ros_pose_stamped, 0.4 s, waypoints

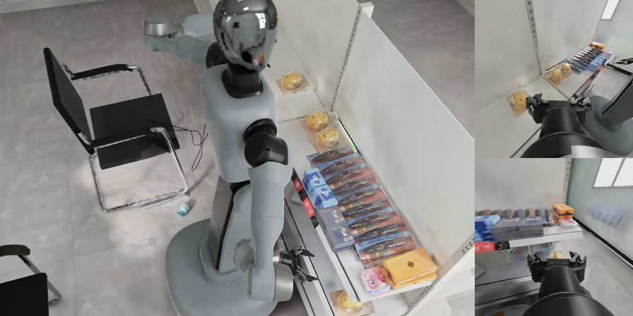R 170 -354 -7, 84 -19 -51, -22 -97 0, 89. L 260 503 212, 53 -52 -67, -70 -72 -1, 102. Camera -308 -945 1432, 19 62 -76, 96 -29 0
right_pose: {position: {x: 0.1695, y: -0.3541, z: -0.0074}, orientation: {x: 0.863, y: -0.099, z: 0.492, w: 0.054}}
right_gripper: {position: 0.0892}
left_pose: {position: {x: 0.2595, y: 0.5030, z: 0.2121}, orientation: {x: 0.846, y: -0.346, z: 0.378, w: 0.151}}
left_gripper: {position: 0.1018}

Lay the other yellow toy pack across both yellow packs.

right_pose: {position: {x: 0.1874, y: -0.4063, z: -0.1556}, orientation: {x: 0.889, y: -0.060, z: 0.454, w: 0.018}}
right_gripper: {position: 0.0890}
left_pose: {position: {x: 0.2593, y: 0.5030, z: 0.2119}, orientation: {x: 0.846, y: -0.346, z: 0.378, w: 0.151}}
